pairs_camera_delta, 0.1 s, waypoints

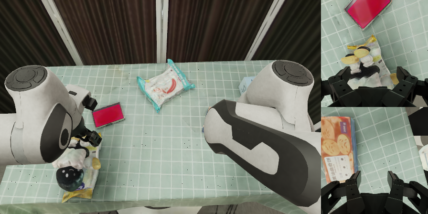R 209 96 641, -6 48 88, -38 80 -46, 50. L -247 100 653, -3 47 88, 93 33 -15, 85. Camera 756, 0 -48 -88

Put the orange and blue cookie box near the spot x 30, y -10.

R: position x=+50 y=-4 z=+14 rotation rx=-0.1 ry=+2.4 rz=-2.5 grip=+1 | L: position x=+90 y=-27 z=-8 rotation rx=+1.2 ry=+11.3 rz=+15.3 grip=-1
